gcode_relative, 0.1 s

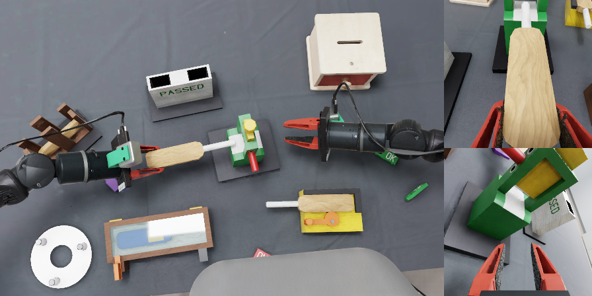R 406 -111 107, 27 89 -37, 72 7 69, 32. L 381 186 112, 8 -86 -51, -100 -10 0, 38. Camera 211 64 921, 22 -3 -98, -12 -99 0

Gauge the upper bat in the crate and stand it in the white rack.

T1 G91 G1 X0.0 Y0.0 Z0.0 A0.0 B0.0 C0.0 S32.4
T2 G91 G1 X-26.9 Y3.1 Z16.3 A-1.5 B0.9 C-3.8 S0.0
